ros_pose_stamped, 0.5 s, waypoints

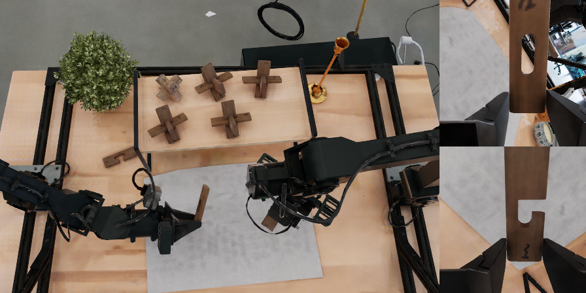R -34 -129 156, 0 4 -100, 58 81 3, 28. L -81 70 138, 7 -96 -28, -53 -27 80, 28. Camera -201 26 926, 35 -2 -94, -2 -100 1
right_pose: {position: {x: -0.0335, y: -0.1292, z: 0.1562}, orientation: {x: -0.305, y: -0.952, z: -0.020, w: 0.008}}
right_gripper: {position: 0.0279}
left_pose: {position: {x: -0.0810, y: 0.0704, z: 0.1381}, orientation: {x: 0.774, y: -0.199, z: 0.194, w: 0.569}}
left_gripper: {position: 0.0279}

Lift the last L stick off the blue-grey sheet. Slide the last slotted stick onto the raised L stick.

right_pose: {position: {x: -0.0323, y: -0.1250, z: 0.1639}, orientation: {x: -0.371, y: -0.928, z: -0.025, w: 0.014}}
right_gripper: {position: 0.0000}
left_pose: {position: {x: -0.0917, y: 0.0406, z: 0.1432}, orientation: {x: 0.761, y: -0.096, z: 0.141, w: 0.626}}
left_gripper: {position: 0.0000}
